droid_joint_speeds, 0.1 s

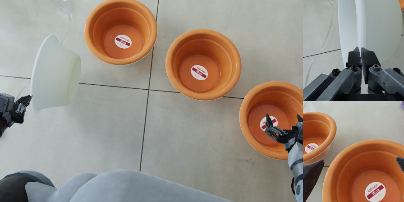R joints -94 58 40 106 26 -19 -17, 430 -323 246, 80 24 -55, 27 -96 -2, 101. L joints 131 -62 -71 -113 -39 13 24, 228 485 272, 75 -5 -66, -4 -100 3, 3. Camera 114 31 1196, 23 7 -97, 30 -95 0

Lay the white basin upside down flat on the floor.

[0.00, 0.00, 0.00, 0.00, 0.00, 0.00, 0.00, 0.00, -0.04, -0.30, 0.03, -0.01, -0.43, 0.14, 0.07, 1.00]
